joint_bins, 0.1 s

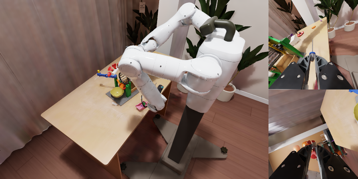R joints 15 -64 -46 -89 -154 31 21, 478 117 297, 22 96 -15, -44 -4 -90, 10. L joints -7 -72 80 -123 -45 -21 58, 288 8 77, 45 -75 -48, -86 -22 -47, 11. Camera -54 745 856, 41 -59 -69, -82 -57 0

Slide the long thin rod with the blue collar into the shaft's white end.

129 133 128 125 123 122 126 0 124 134 129 125 133 129 130 0
